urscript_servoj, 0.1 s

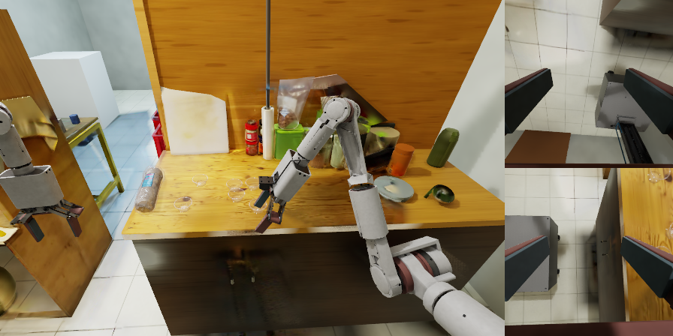R joints 159 -98 -102 -75 46 127 -44, 544 -26 183, 0 46 -89, 100 0 1, 78. L joints -139 -50 123 -109 -70 126 -57, 527 468 147, -7 -1 -100, 15 -99 0, 78. Torso joints 429. Base. Camera 109 0 623, 83 -2 -55, -3 -100 0
servoj([2.7783, -1.7059, -1.7780, -1.3129, 0.8025, 2.2232, -0.7673]) # right
rq_move(0) # right
servoj([-2.4306, -0.8707, 2.1446, -1.9002, -1.2244, 2.1921, -0.9931]) # left
rq_move(1) # left
set_torso([0.429])
set_base([0.000, 0.000, 0.0000])

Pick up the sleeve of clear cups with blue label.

set_base([0.009, -0.002, 0.0000])
